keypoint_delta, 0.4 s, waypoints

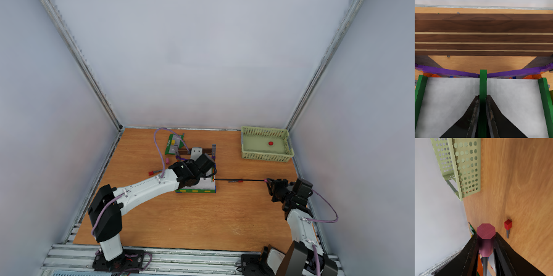R 297 773 363, -26 54 80, -3 82 -57, 16. L -55 722 424, -1 70 71, 100 2 -1, 7. Camera 895, 0 77 63, 100 0 0

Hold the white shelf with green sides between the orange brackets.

R500500500500513491501487509 L496504497494501500507501500
